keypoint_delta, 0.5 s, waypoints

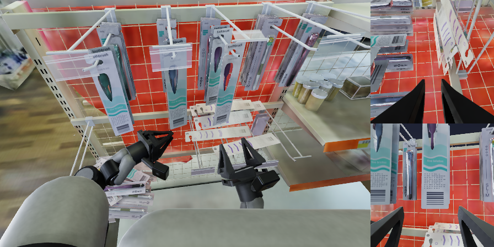R 125 383 291, -28 -51 82, 95 0 32, 62. L -50 442 371, 78 8 62, -8 100 -3, 19. Base. Camera 1305, 0 72 69, 100 0 0

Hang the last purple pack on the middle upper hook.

R502501497496500500505500502 L494492489502509494503500496 B500500500
